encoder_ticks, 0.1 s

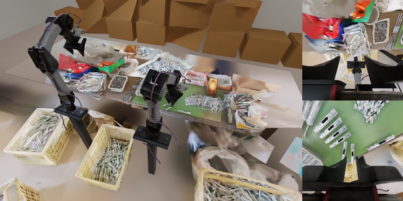R joints -7 83 49 -38 7 25, 266 -349 46, 29 -16 -95, -54 -84 -2, 32. L joints 11 86 109 -86 4 10, 277 358 296, 46 2 -89, 1 -100 -1, 87. Camera -500 -481 839, 66 25 -71, 35 -94 0
1965,2995,2604,1617,2125,2330,32,2178,3025,3291,1064,2096,2158,87

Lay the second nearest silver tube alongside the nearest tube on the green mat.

1965,3049,2603,1619,2125,2328,32,2178,3025,3291,1064,2096,2158,87
